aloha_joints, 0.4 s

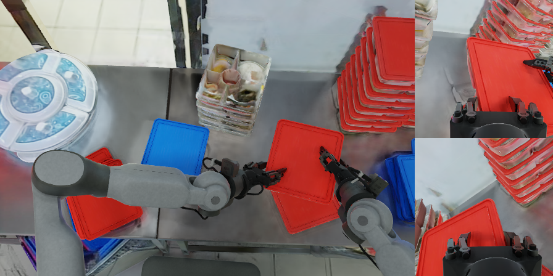R joints 21 -2 -63 119 132 -7 35, 545 -374 245, 79 7 -61, -28 -85 -46, 61. L joints -33 -73 81 -102 -135 -7 -32, 495 -217 231, 51 -66 -55, -45 -75 48, 58. Camera 117 -35 1261, 41 3 -91, 7 -100 0
[-0.575, -1.278, 1.413, -1.788, -2.363, -0.130, -0.567, 0.65, 0.364, -0.042, -1.093, 2.071, 2.301, -0.118, 0.605, 0.68]

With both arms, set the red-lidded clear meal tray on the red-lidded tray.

[-0.525, -1.321, 1.410, -1.783, -2.310, -0.171, -0.566, 0.58, 0.331, -0.059, -1.129, 2.088, 2.269, -0.110, 0.517, 0.61]
